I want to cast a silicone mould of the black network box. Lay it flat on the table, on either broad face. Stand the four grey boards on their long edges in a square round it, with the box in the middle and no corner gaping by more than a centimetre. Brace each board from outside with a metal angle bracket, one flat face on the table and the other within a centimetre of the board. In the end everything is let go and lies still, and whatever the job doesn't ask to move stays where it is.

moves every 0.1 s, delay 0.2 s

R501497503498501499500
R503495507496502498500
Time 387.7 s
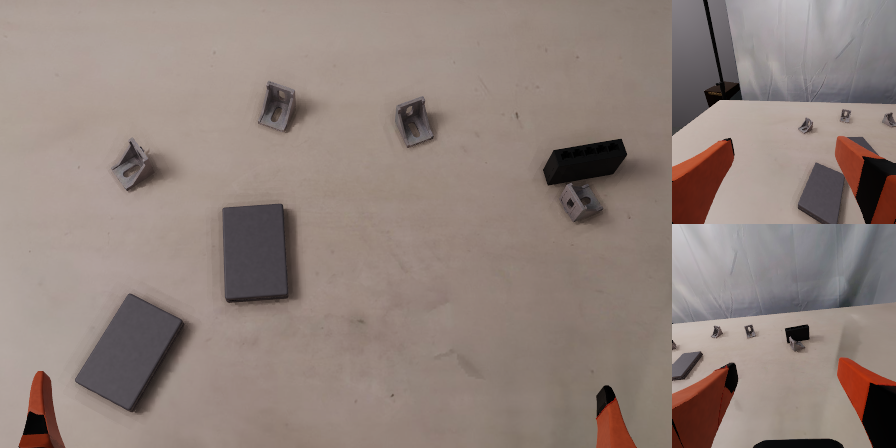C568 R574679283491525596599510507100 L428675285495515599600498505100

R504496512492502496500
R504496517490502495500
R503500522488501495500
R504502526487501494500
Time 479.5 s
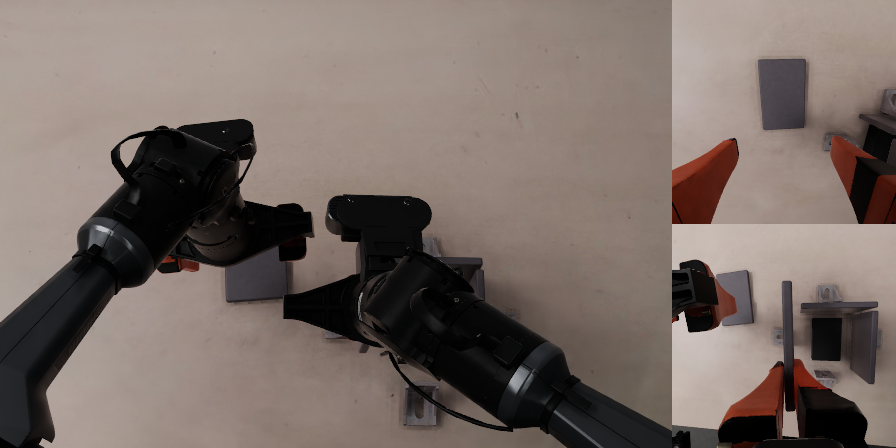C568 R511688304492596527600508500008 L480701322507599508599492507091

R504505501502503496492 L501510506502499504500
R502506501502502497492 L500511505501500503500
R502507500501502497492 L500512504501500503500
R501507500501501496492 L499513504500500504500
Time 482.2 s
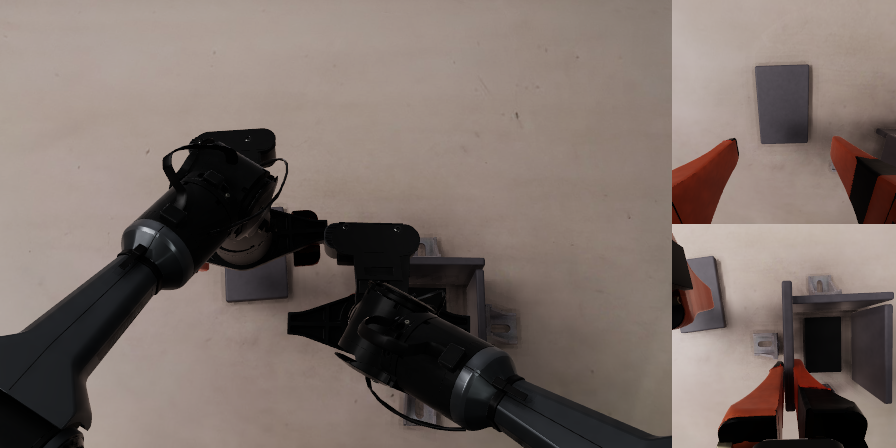C568 R514704305502596529600499497009 L481708324500599511600499507091

R494509501501499502492 L494536502
R496505502 L495531502
R498502501 L496521501
R500501500500500501492 L496514501
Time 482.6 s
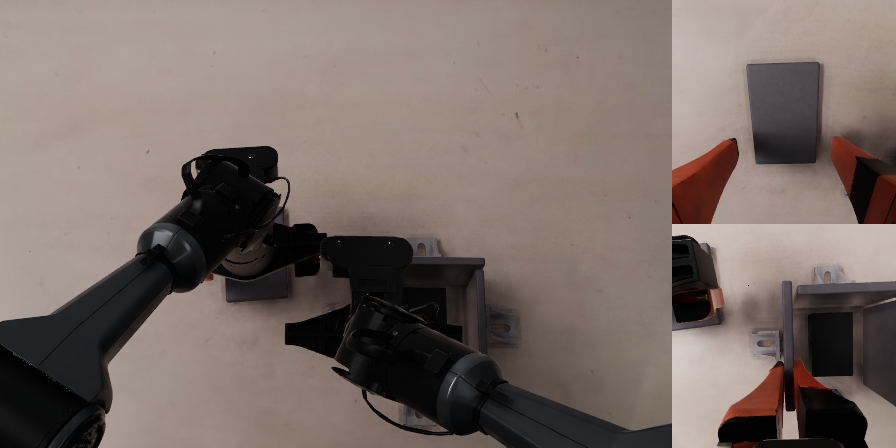C568 R513709304502596529600499497009 L481719325499599510600500507091

L499506500
R498499501 L501501501500500500500
R498499501
R498499501
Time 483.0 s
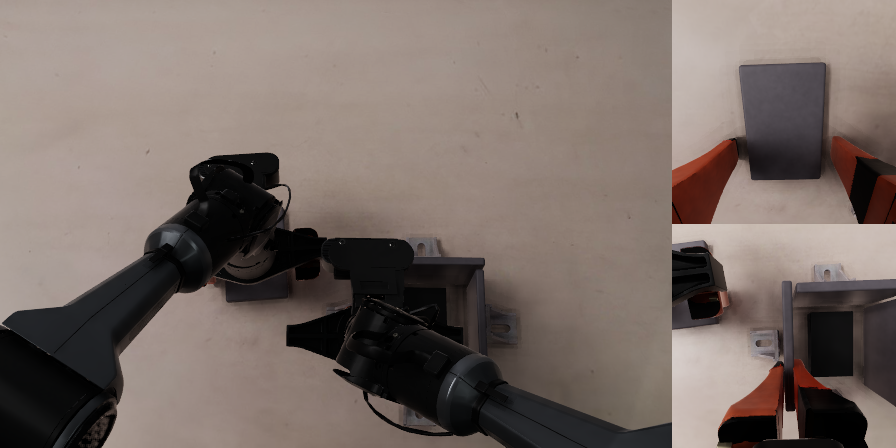C568 R513710304502596529600499497009 L481723326499599510600500507091

R498499501 L500500500500500500460
R498499501 L499500500500500500460
R499499501 L499500500500500500460
L500500499500500500460
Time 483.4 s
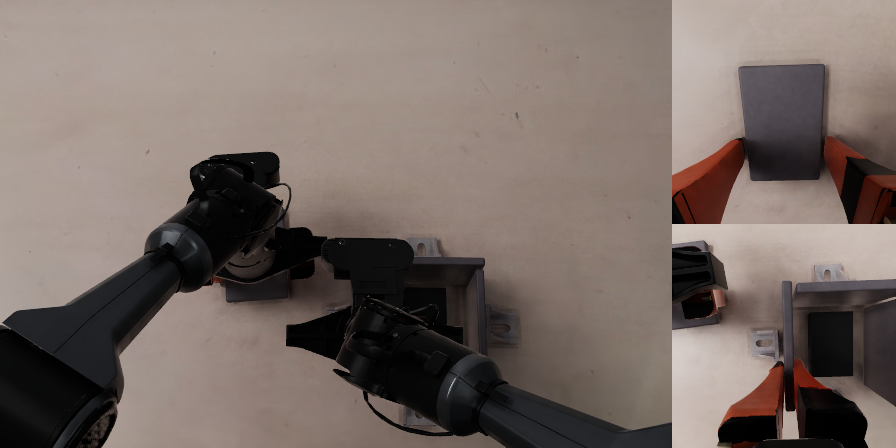C568 R513710304502596529600499497009 L481723326499599510600500507069

L500500499500500500460
L500500499500500500460
R500499500500500500523
R500500500500500500523
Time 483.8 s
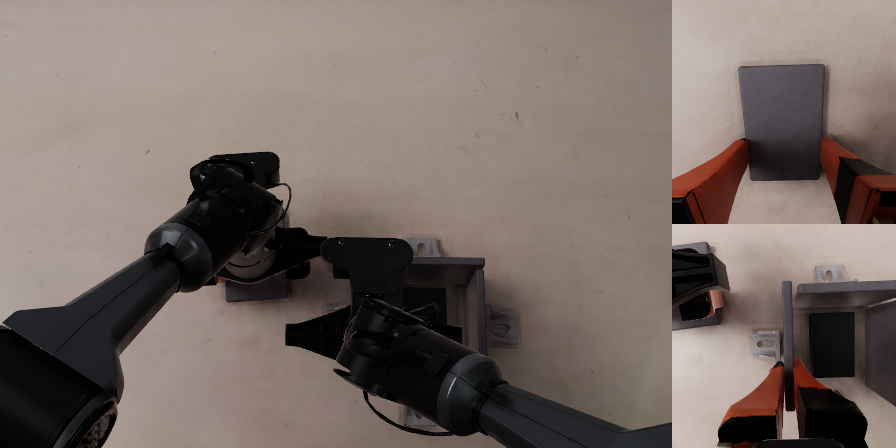C568 R513710304501596529600499497009 L481723326499599510600500507069

R500500500500500500517
hold
hold
hold
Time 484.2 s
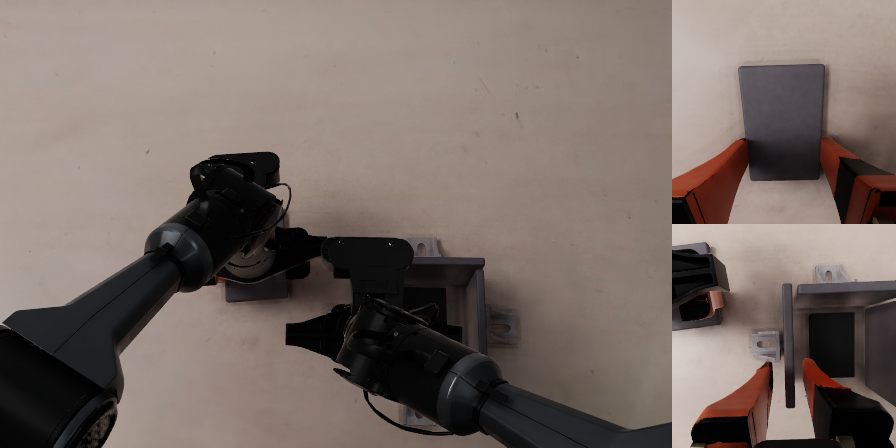C568 R513710305501596529600499497030 L481723326499599510600500507069

hold
L497494500
L496488500500499500490
R497492500501500501500 L498480497499500499490
R495485500501500503500 L501472495499501498490
R496477498 L506468484497507495490
R497472496 L511467476495512492490
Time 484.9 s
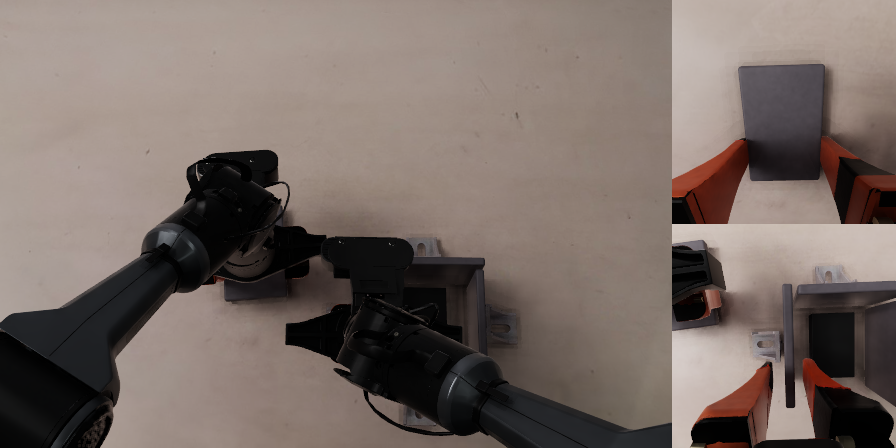C568 R512709305501595530600500497030 L480721325499599510600500507069

R507468488498501503500 L516466470495516488490
R515465481496503506500 L518467466495518486490
R515464478496504512500 L519468466497519485490
R514468478497505516500 L520468467498519485490
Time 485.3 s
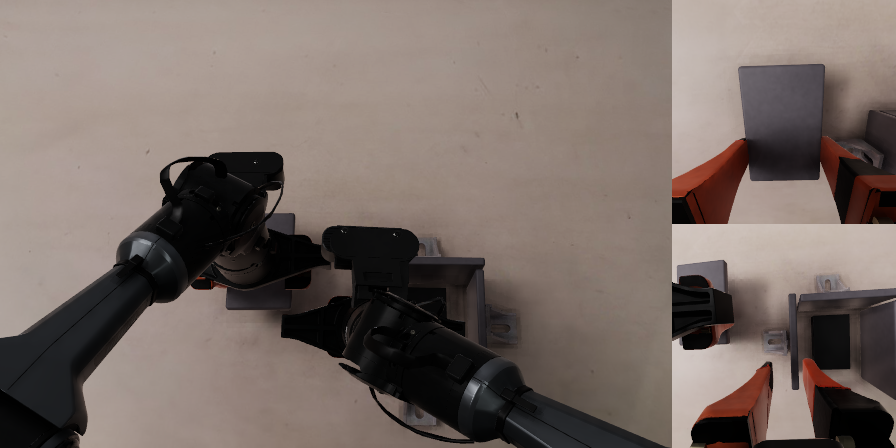C568 R512700304495595531600506496030 L484711319509599506600491495069

R512472478497505517500 L521470468500519484490
R510474478498504517500 L521470468500520484490
R509475479499504517500 L523471466501521483490
R509476480500504518500 L524472465502521483490
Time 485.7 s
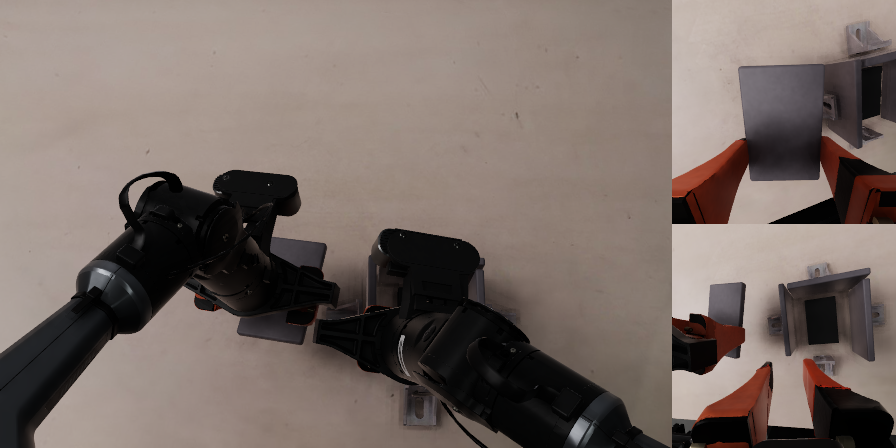C568 R516688296481594528597523489030 L490702308526597501594475476069

R506484487500503512500 L518480475502515488490
R505485487501502512500 L517480476502514488490
R506483486502503513500 L518478475503515486490
R509480484503504516505 L520474470504518484490
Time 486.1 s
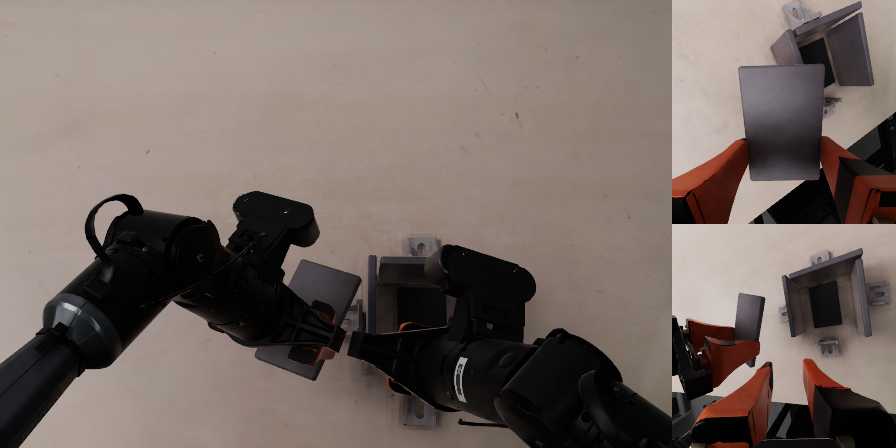C568 R519681291466589529591539484030 L495695300540592496583462459069

R508479483503504518505 L522472468505519482490
R508480483504504518500 L523473470507518482490
R507480484504504518500 L523473472509517481490
R505483487504503515500 L519478477508513484490
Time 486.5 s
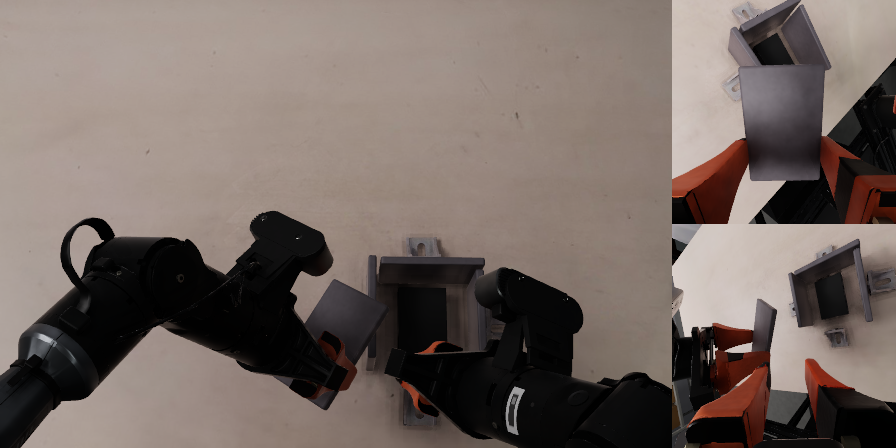C568 R522674285453581534581555481034 L500689292553585493568453445069

R503487491504502512500 L515482483507510487490
R502491494503501509500 L512485489505507491490
R502493496503501507500 L510487491504506492490
R502494496502501506500 L509488492504505493490
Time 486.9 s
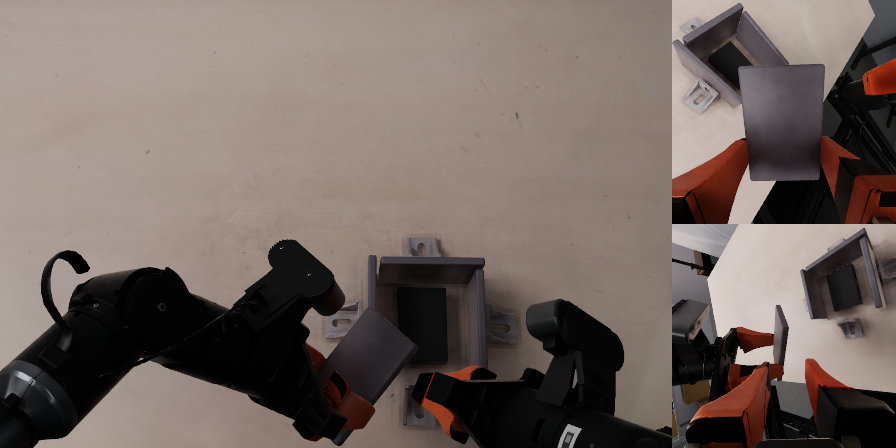C568 R524669281442571539570568481034 L505684284563577490553448433069

R501495497502501504500 L507490494503504494490
R500499496501500503500 L508492494503504494490
R499502495500500504500 L508493494503505494490
R498503494500500503500 L508494494503504495490
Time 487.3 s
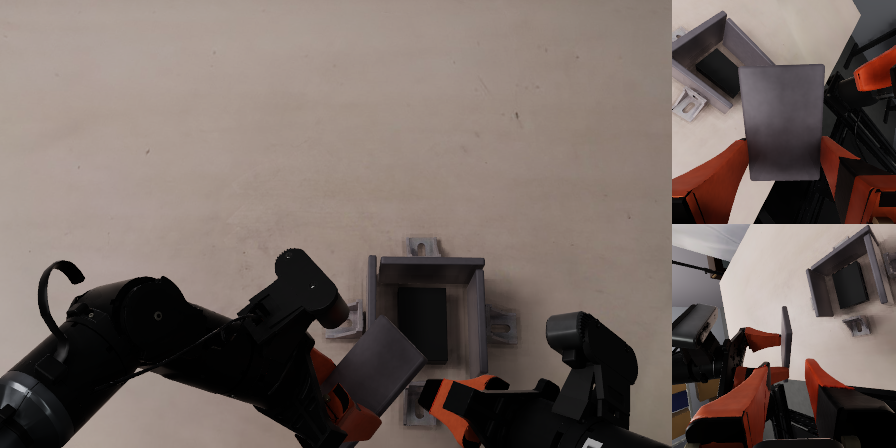C568 R525667279438567541566573481034 L507683282567574489547447429069

R498501496 L507493496502503496490
R498500498 L505493498501502497490
L504493499501501497490
L504493499501501497490
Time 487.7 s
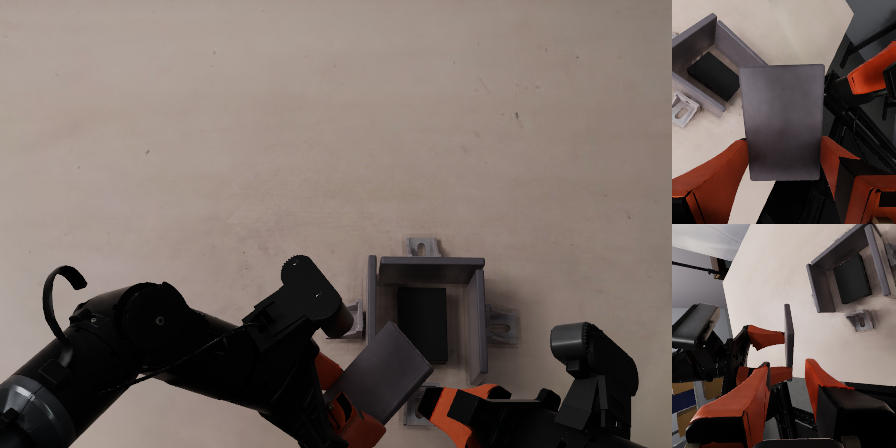C568 R525668278436565541563575479034 L508683281568572488544447427069

L504493499501501497490
L503494499
L502495499
L501497500
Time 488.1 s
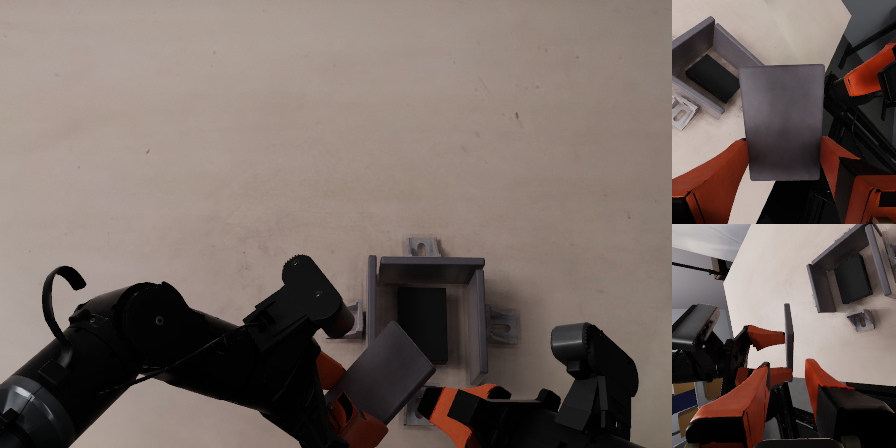C568 R524668278436565541563575480034 L509682281569571489543447427069

L501498500
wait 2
R495508503
R490515506499499500500
R485520509
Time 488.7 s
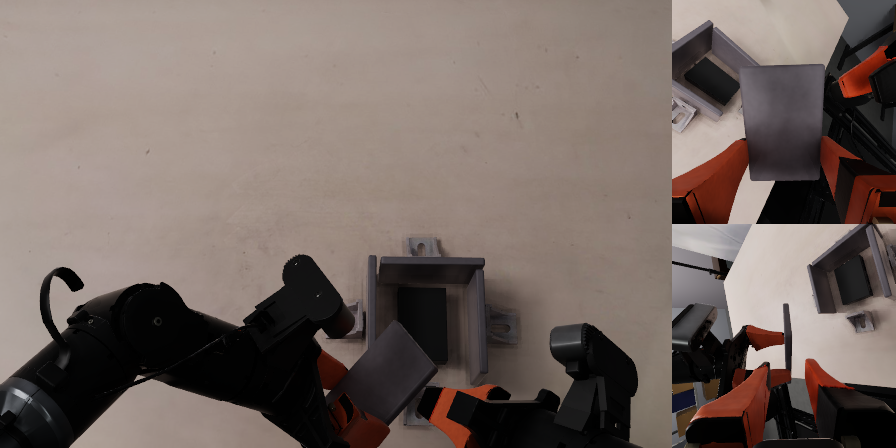C568 R524668278436565541563575481034 L509682281570571489542447426069

R481522511
R482520511498500500492
R484517510499500500492
R488512507499500500495
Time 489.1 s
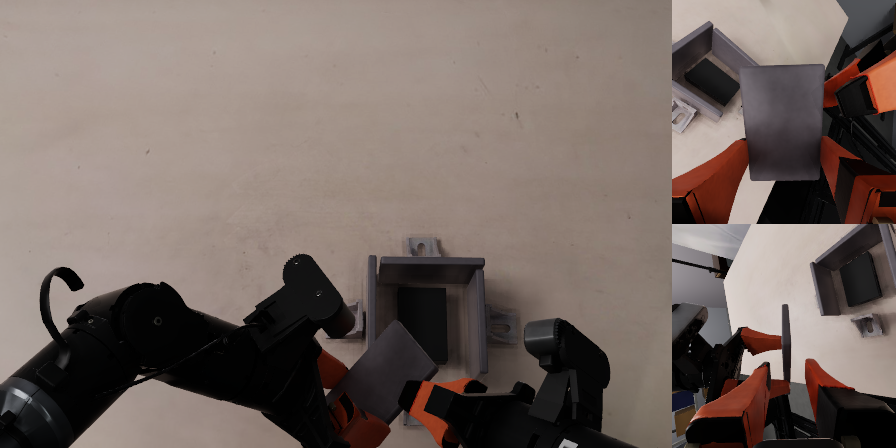C568 R519674281435564541563575482032 L509682281570571489542447426069

R492509504
R496504502
R498499500500500501500
hold
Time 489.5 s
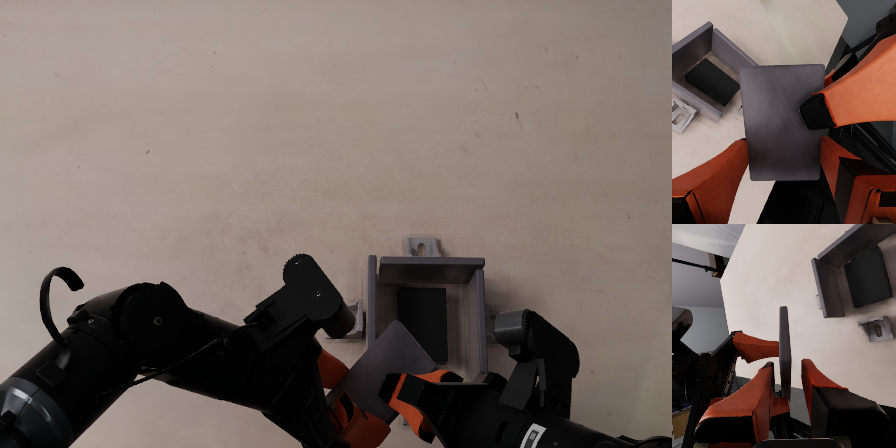C568 R517677283435565541563575481027 L509681281570571489542447426069

hold
hold
hold
R499500500499500500473
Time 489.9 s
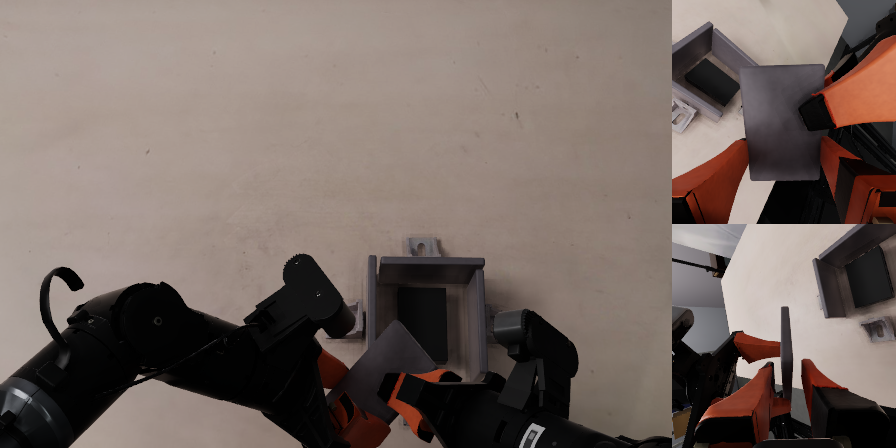C568 R517677283435564541563575482027 L509681281570571489542447426069

R500501500499500500473
R500501500499500500487
R500502499499500499492
R500502499499500499492
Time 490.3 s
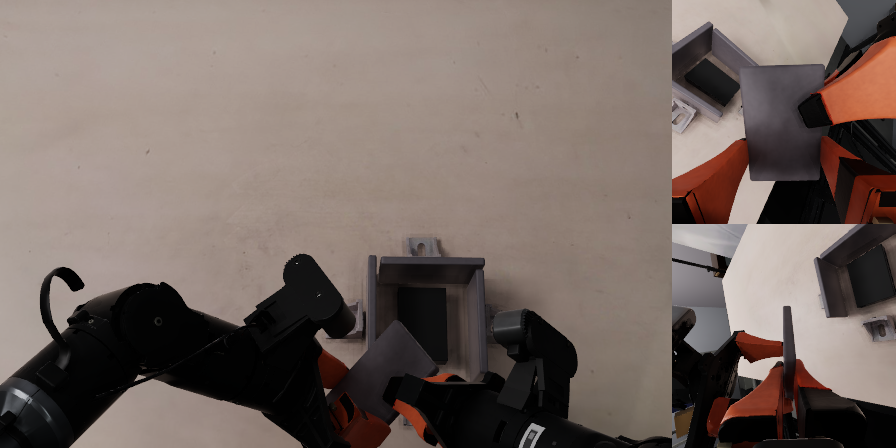C568 R516676283435564541563576482008 L509681281570571489542447426069

R500501500499500500492
hold
hold
L500500500500500500524
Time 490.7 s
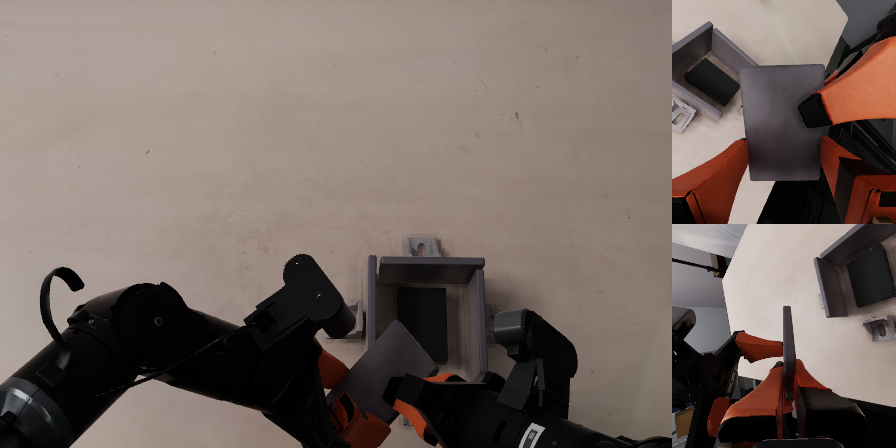C568 R516676283435564541563576482008 L509681281570571489542447426069

L500500500500500500524
L500500500500500500520
hold
hold
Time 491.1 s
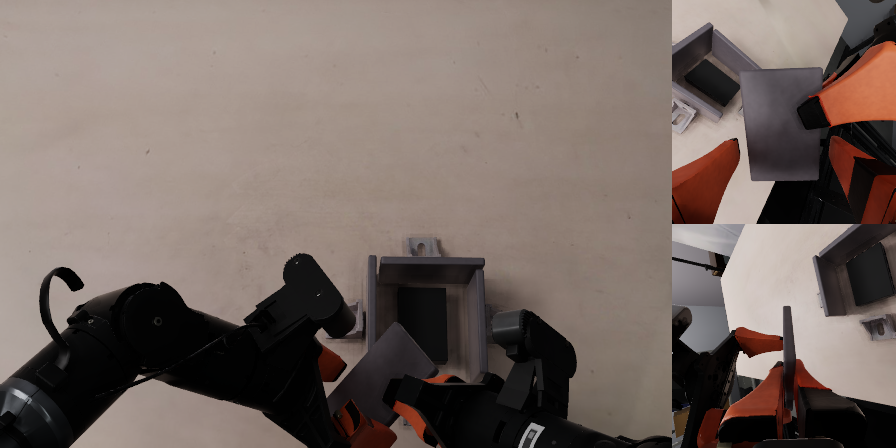C568 R516677282435565540563575481009 L509681281570571489542447426090

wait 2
L496497501
L493493502
L487487502
L482484502
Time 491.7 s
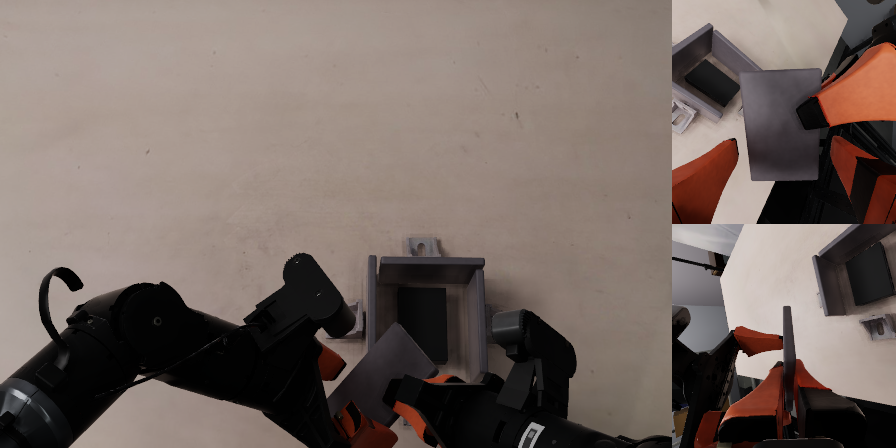C568 R516677283435565540563575481009 L509681281570570489542447426091

R502496500 L478484502
R504493500500501500492 L476485502500499502500
R507492499498503500492 L476491501
R509490498495504500492 L477496500499498502500
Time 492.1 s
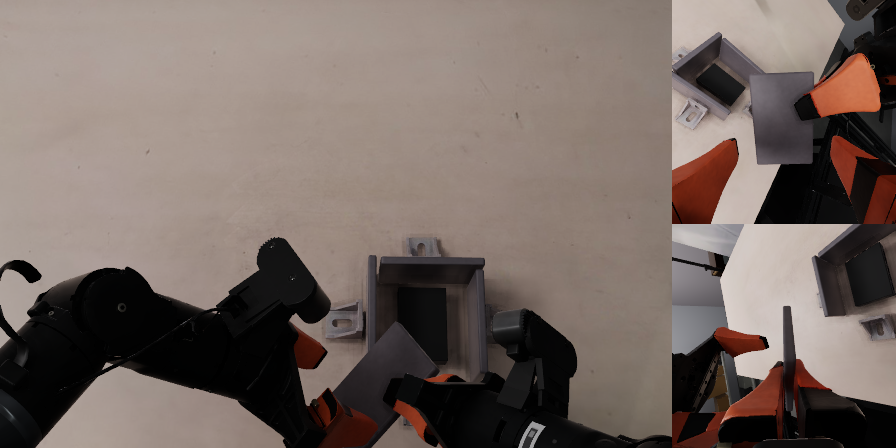C568 R517677283435565540563575481009 L504675283571570490542447426091

R510496500491507500492 L480499501500498502500
R510501501487509499492 L482499501501498502500
R510504503484511500492 L482500501501498502500
R510505504482513500492 L482501501501498502500
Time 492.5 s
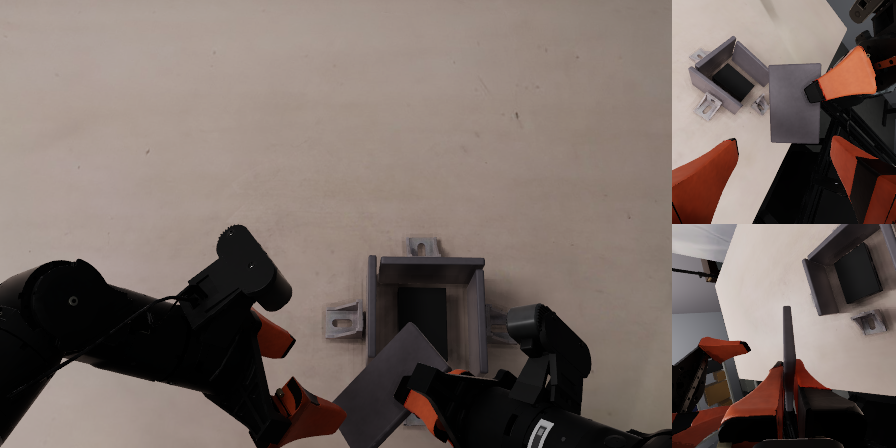C568 R519676283438568539561573469009 L497671285571570494545449427091

R509507505481514500492 L483501501501498502500
R508508505481514500492 L484502501501497502500
R507508505481514499492 L484502502501497501500
R507509505481515499492 L484502502
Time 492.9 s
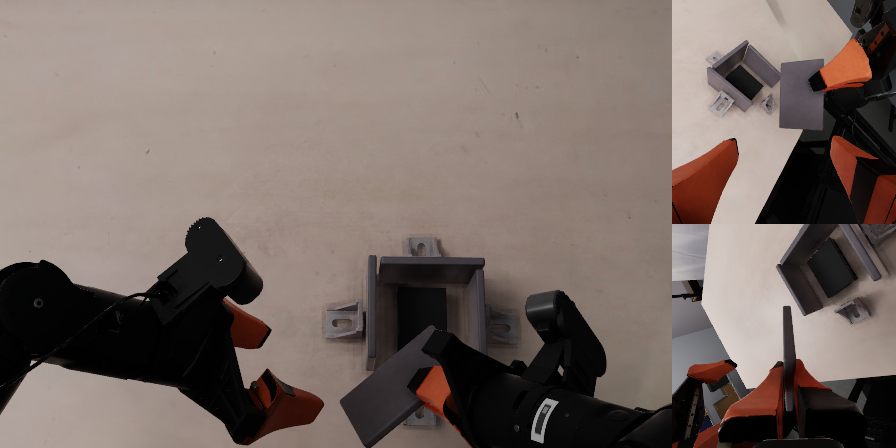C568 R522677285443574534555566449009 L493670286571571498548450427091

R507509505481515499492 L483499503501498501500
R507509506481515499492 L484495504501499501500
R507510506481515499492 L490498502
R506510505481516499492 L496502500500500501500
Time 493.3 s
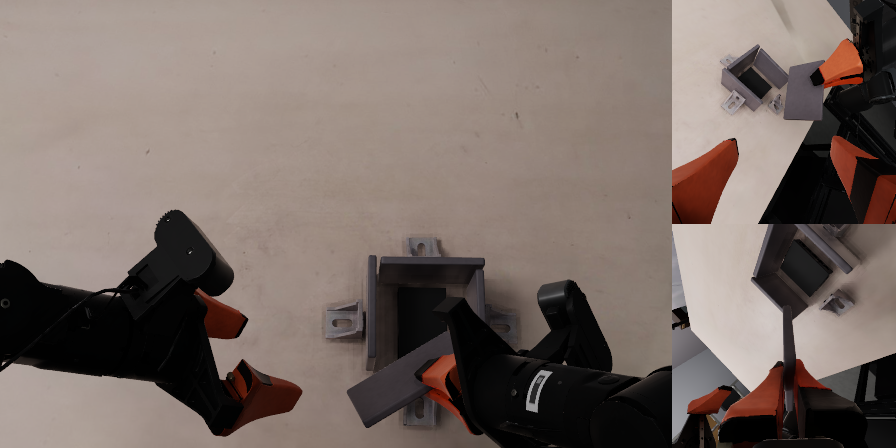C568 R524680287448581528545554428009 L488669288571570503551452429091

R506510505481516498492 L499503498
R506510505481516498492 L499503498
R505510504480516499492 L499503498
R505510504480516499492 L499504498
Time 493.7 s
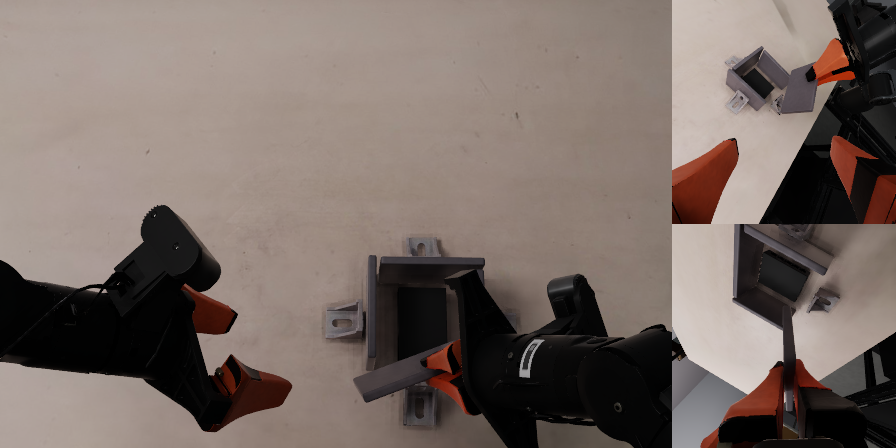C568 R526683290453586519529535411009 L487668289571570504551452429091

R505511504480516498492 L499504498
R504510503481516499492 L499504498
R502508500486512499492 L499503498
R502507499488509499492 L499502499
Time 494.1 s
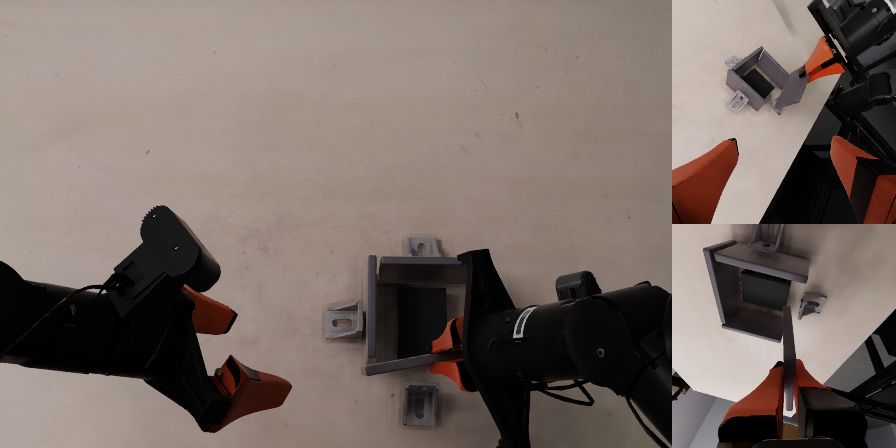C568 R528687293457590510513516402009 L487668289571571504551452429091

R502506500489508499492
R502507500489509499492
R501505499491506499492
R501505497493505499492
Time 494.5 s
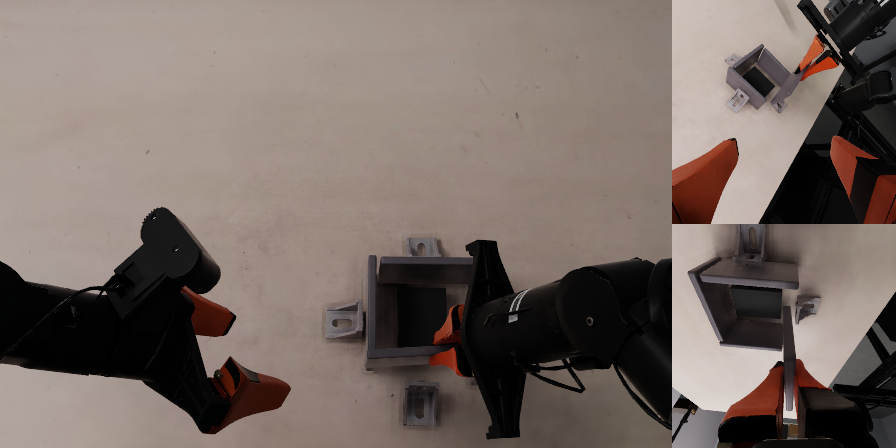C568 R528689294459591506504508400009 L486668289570571503551452429091

R500506497495504499492
R500505496496503500492
R500504496496502500492
R501503495497501500492
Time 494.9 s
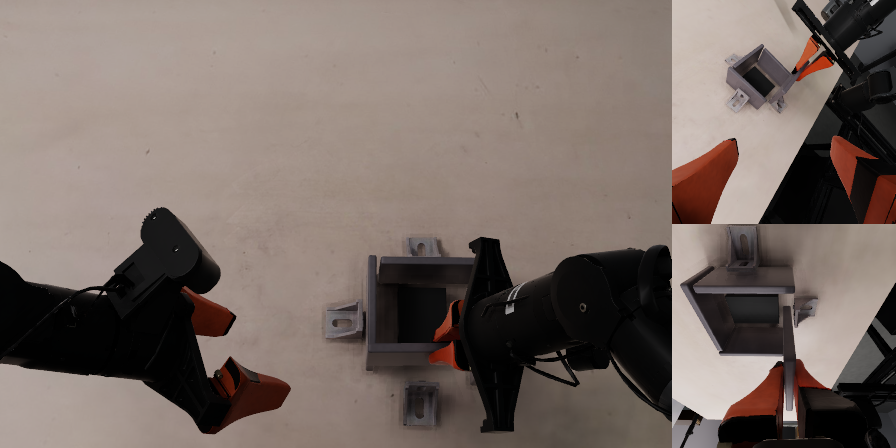C568 R528690295460591503499503400009 L486668289570571503551452429091

R501502495497501500492
R501502496497501499492
R501502495497501499492
R501502496
R501501496
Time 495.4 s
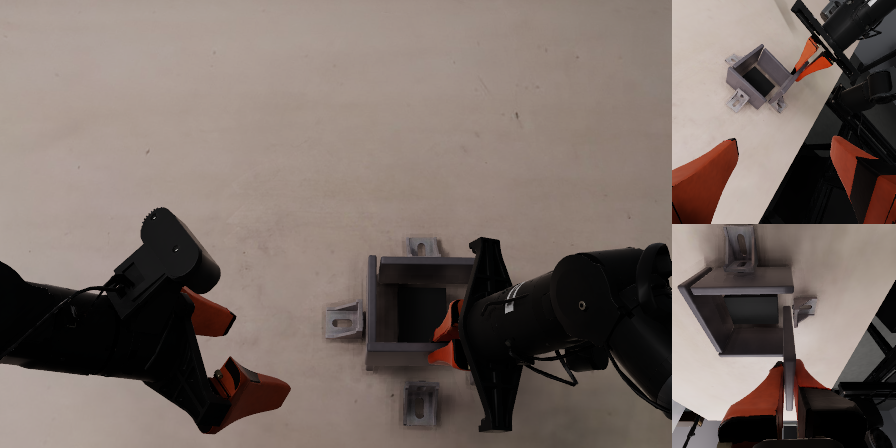C568 R528691295459591502498502400009 L486668289570571503551452429091

R500501497
R500501497
hold
hold
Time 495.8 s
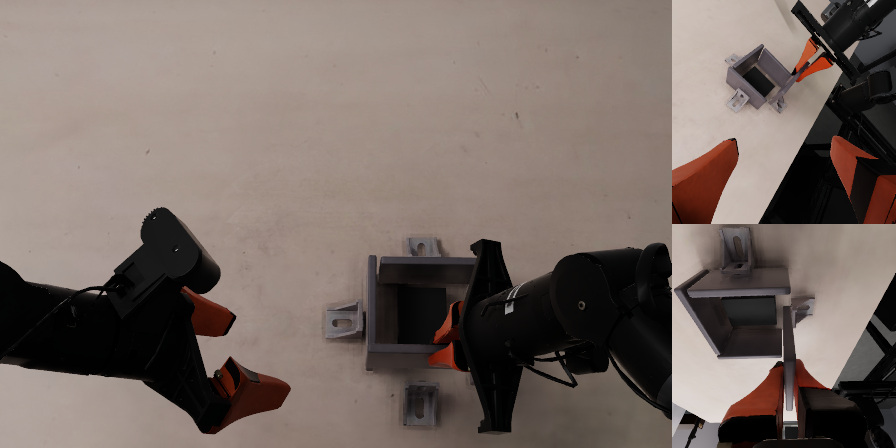C568 R528691294460591502497500400009 L486668289570571503551452429091

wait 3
R501506501
R502511501
R502519504
R501525507
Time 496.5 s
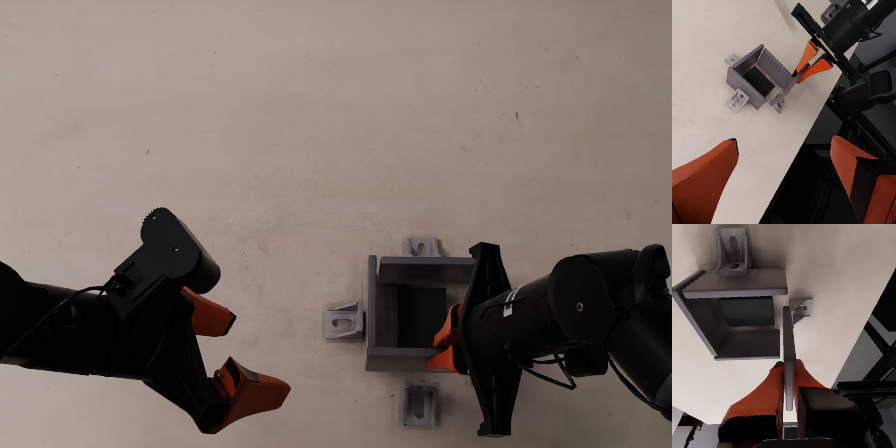C568 R528692293460592500498499400009 L486668289570571503551452429091

R499528508503501501492
R499529508503501501492
R500527506503501501492
R503529503
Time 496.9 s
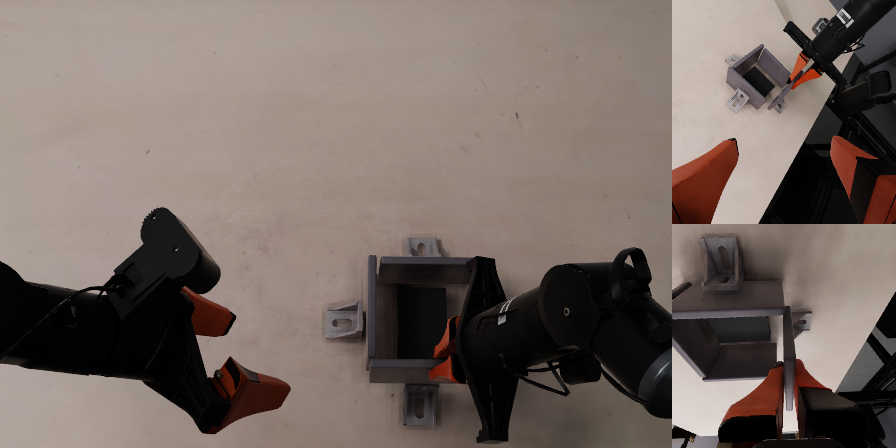C568 R529701293461592500498499400009 L486668289570571503551452429091

R502523503
R501516505503501502492
R500509506503502502492
R500505506502502501492
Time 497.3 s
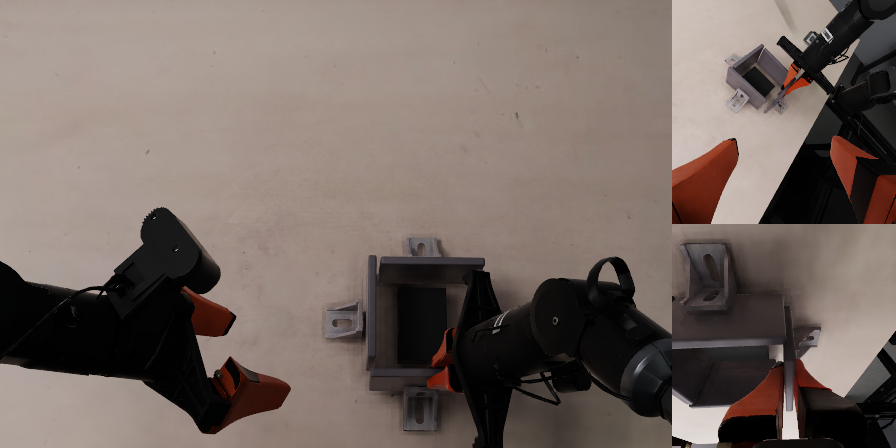C568 R530709292461592498499498400009 L486668289570571503551452429091

R499500506
R498497506
R497496506
R498496507
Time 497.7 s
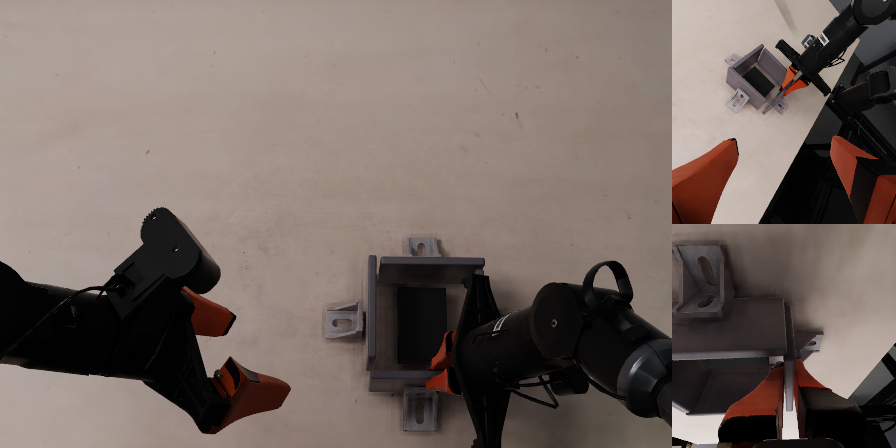C568 R530711292461592499499498400009 L486668289570571503551452429091

R498497507
R498497507
R498497507
R498497507
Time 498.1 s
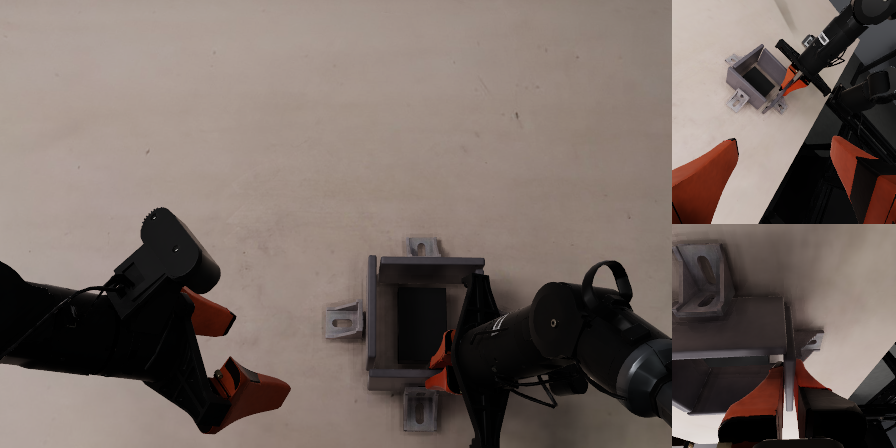C568 R529710293461592499498498400009 L486668289570571503551452429091

R499498506502501501523
R499499504501501501523
R500499502501500501517
hold
hold
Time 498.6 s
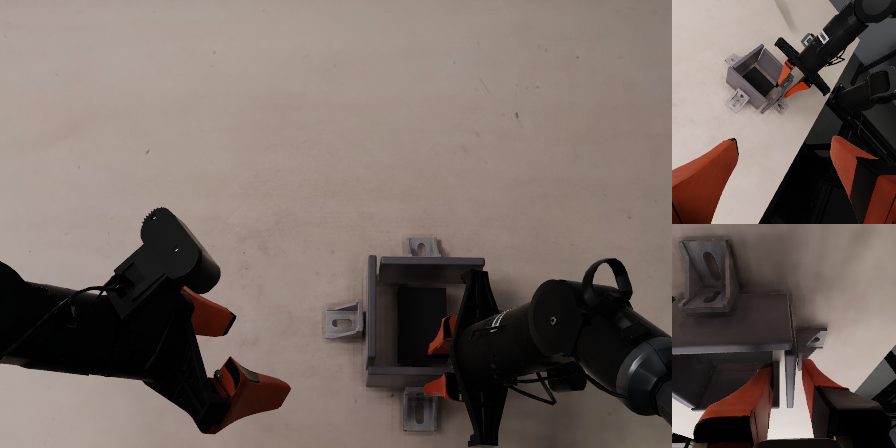C568 R529710293460592500498499400030 L486668289570571503551452429091

hold
hold
hold
hold
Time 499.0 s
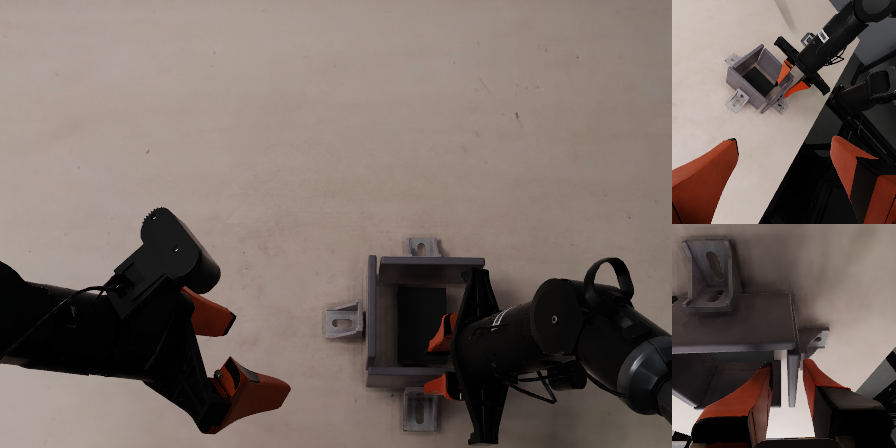C568 R529710294460592501498500400030 L486668289570571503551452429091

R501496500
R502491500501499500500
R504482500
R506475500
R512465494
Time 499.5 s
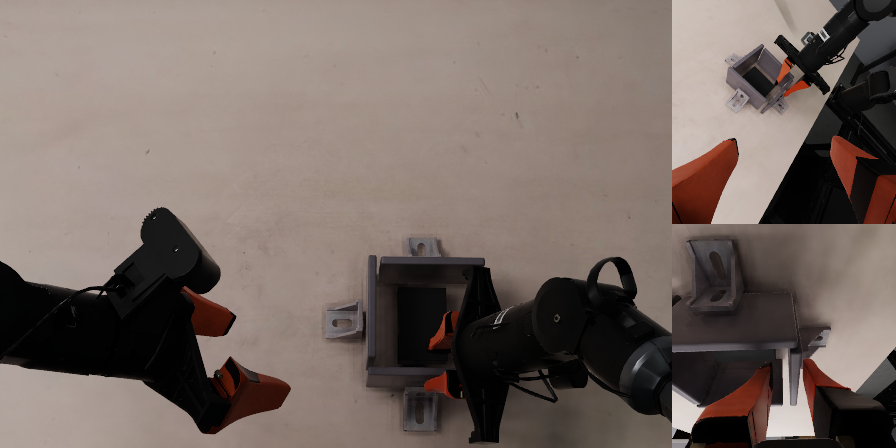C568 R529709295459591502497501400030 L486668289570571503551452429091

R518459488
R519464484498499498500
R517474483497500498500
R511487487497500498500
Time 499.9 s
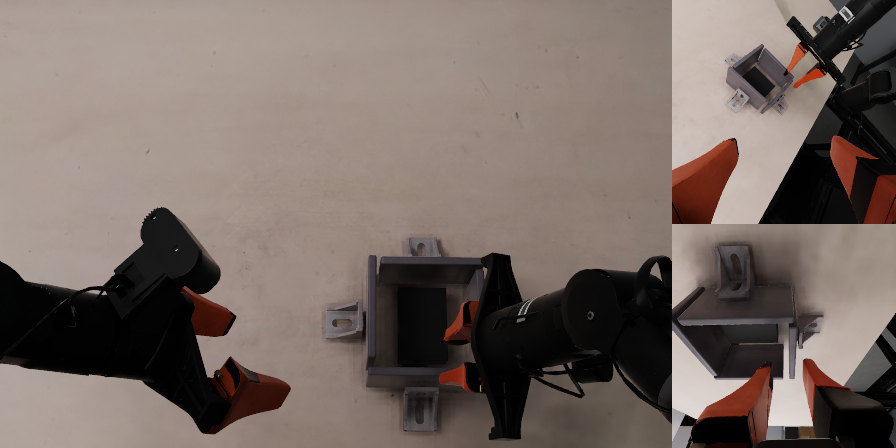C568 R533696293458591503498502400030 L486668289570571503551452429091

R507494492
R504497496
R503498497
R502498497
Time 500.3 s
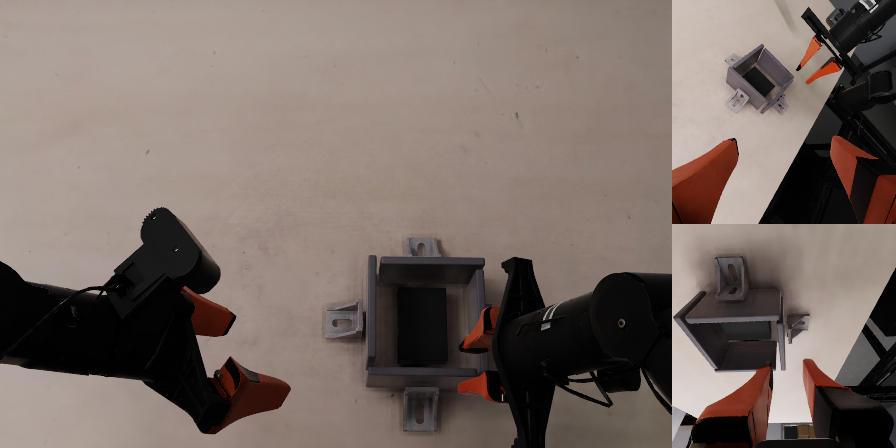C568 R535693291459591502497501400030 L486668289570571503551452429091

R502498497
R502498498
hold
hold
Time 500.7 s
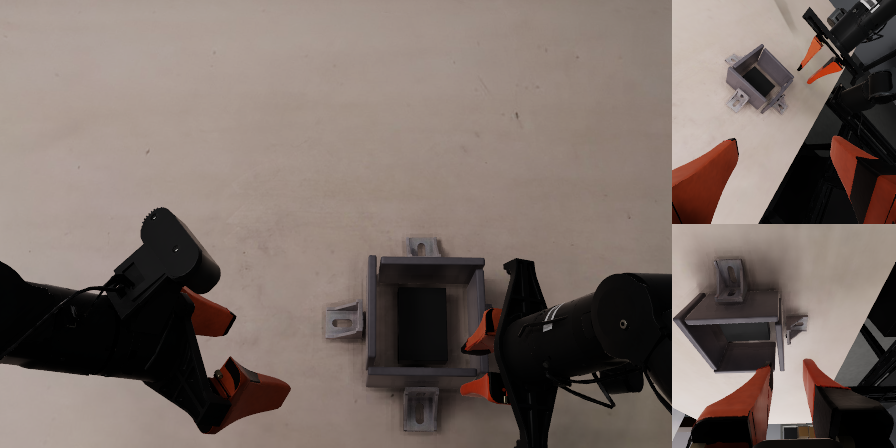C568 R536693290459591501497500400030 L486668289570571503551452429091

hold
hold
hold
hold
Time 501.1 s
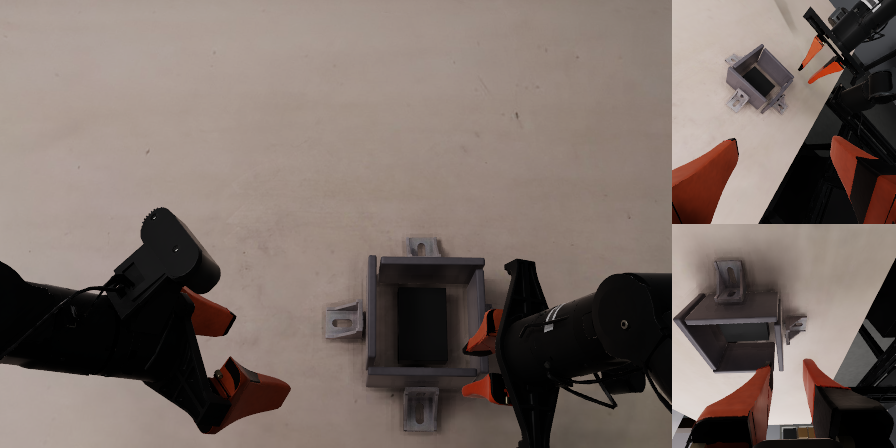C568 R536693290460592501498500400030 L486668289570571503551452429091

hold
hold
hold
hold
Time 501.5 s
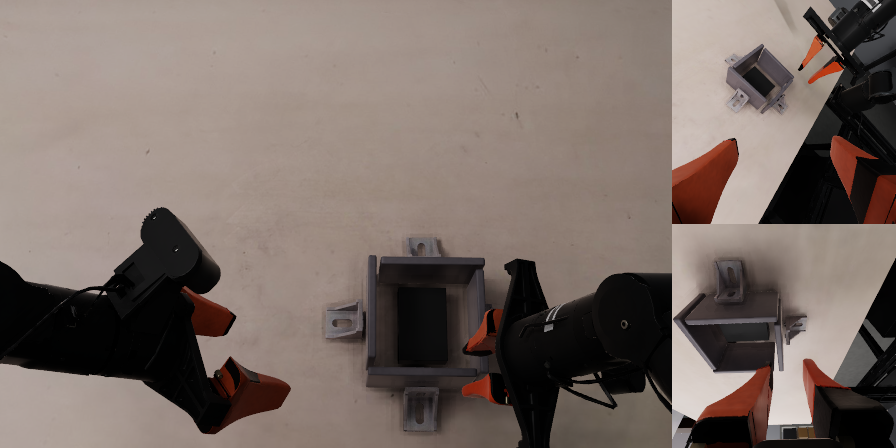C568 R536693290460592501498500400030 L486668289570571503551452429091

hold
hold
hold
hold
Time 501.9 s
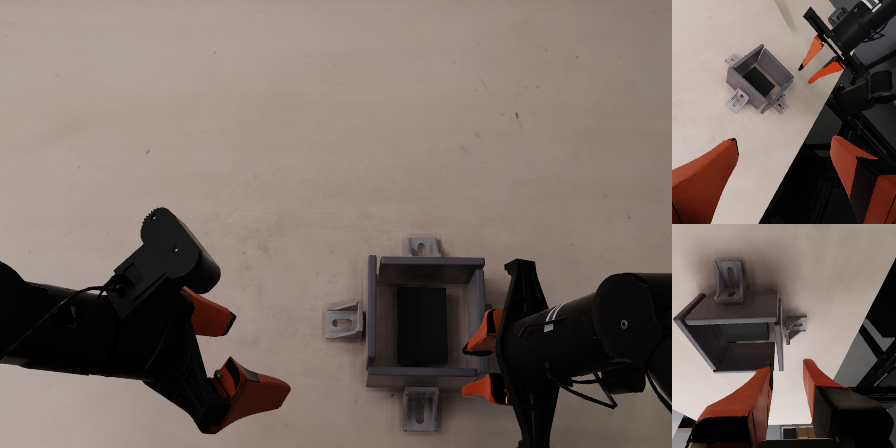C568 R536693290460592501498500400030 L486668289570571503551452429091

done
